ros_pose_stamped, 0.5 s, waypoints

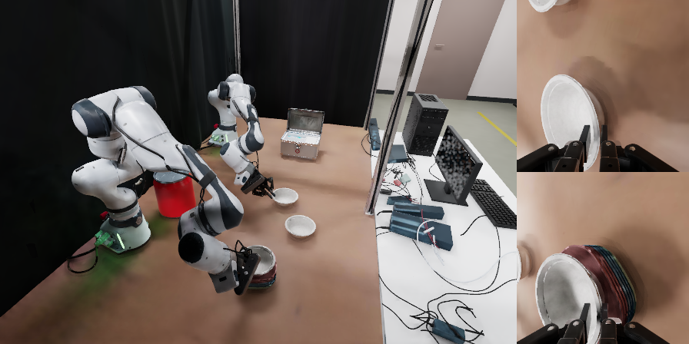R 547 -591 99, 19 55 -82, -20 -79 -58, 15. L 495 -76 53, 60 21 -78, -72 -30 -63, 14. Camera 782 -1179 875, -27 82 -51, 95 31 0
right_pose: {position: {x: 0.5472, y: -0.5914, z: 0.0995}, orientation: {x: -0.944, y: 0.127, z: -0.059, w: 0.298}}
right_gripper: {position: 0.0147}
left_pose: {position: {x: 0.4949, y: -0.0758, z: 0.0526}, orientation: {x: -0.781, y: 0.527, z: -0.199, w: 0.270}}
left_gripper: {position: 0.0143}

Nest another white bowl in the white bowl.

right_pose: {position: {x: 0.5485, y: -0.5889, z: 0.1487}, orientation: {x: -0.944, y: 0.124, z: -0.052, w: 0.301}}
right_gripper: {position: 0.0141}
left_pose: {position: {x: 0.4772, y: -0.0670, z: 0.1066}, orientation: {x: -0.788, y: 0.524, z: -0.189, w: 0.263}}
left_gripper: {position: 0.0148}
